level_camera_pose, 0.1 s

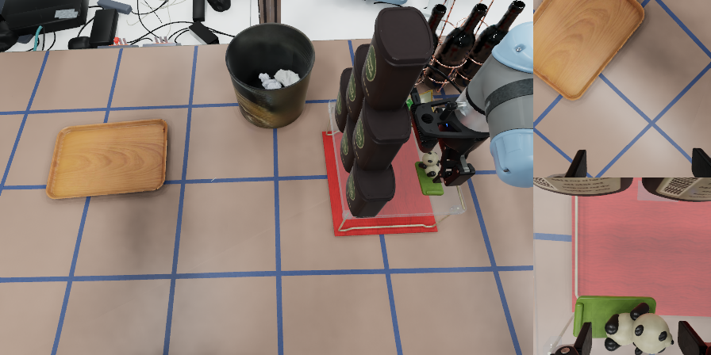R 317 634 320, 0 100 0, -7 0 100, 74. L -474 468 235, 0 100 0, 70 -1 -71, 87. Camera 804, -3 91 42, 100 4 0
R579658330500600500493500600074 L381617309500600500570499429087

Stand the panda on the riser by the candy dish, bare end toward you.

R580655330500600500493500600074
